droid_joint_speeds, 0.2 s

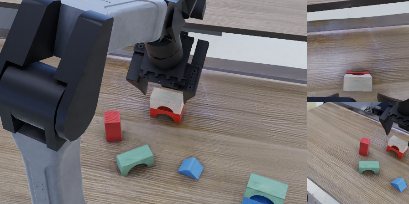R joints -14 97 67 -35 -4 -8, 346 -83 85, 43 -4 -90, -9 -100 0, 74. Camera -249 -186 764, 64 13 -76, 20 -98 0

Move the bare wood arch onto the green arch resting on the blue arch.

[0.03, 0.29, -0.04, 0.39, 0.01, 0.02, 0.00]
